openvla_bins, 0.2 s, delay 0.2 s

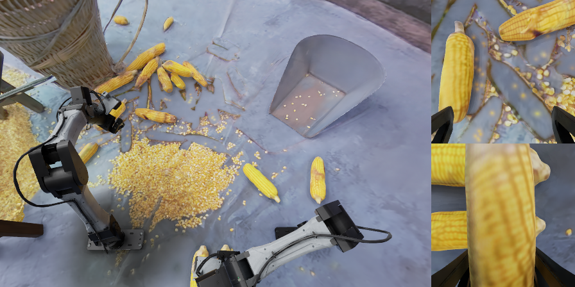R 27 401 728, -13 42 90, 6 -90 43, 53. L -446 -106 989, 13 -3 99, 85 51 -9, 97. Camera 930, 1 -50 -87

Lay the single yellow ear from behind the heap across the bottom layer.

122 139 123 129 129 129 31 117 115 136 128 129 130 255
